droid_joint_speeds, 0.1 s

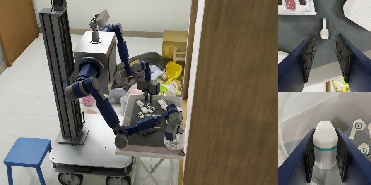R joints -62 79 83 -89 34 104 35, 484 -210 51, 12 34 -93, -33 -87 -36, 20. L joints -103 -101 156 -110 -2 131 48, 300 157 37, 5 12 -99, -91 42 0, 27. Camera 409 -1560 1279, -8 82 -56, 99 10 0

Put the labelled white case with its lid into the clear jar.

[0.00, 0.00, 0.00, 0.00, 0.00, 0.00, 0.00, 1.00, 0.21, -0.26, -0.06, 0.22, 0.58, 0.09, 0.37, 0.69]
